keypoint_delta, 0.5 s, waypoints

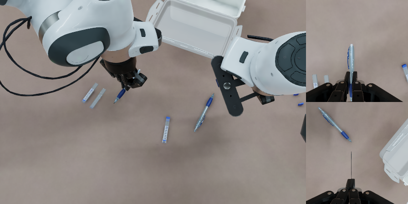R 244 640 370, 11 89 44, -34 -38 86, 1. L -63 732 400, 5 100 0, 83 -4 -55, 8. Camera 799, 1 90 43, 100 -1 0

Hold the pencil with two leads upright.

R500500500498498504501502496 L472483463560480479578491482
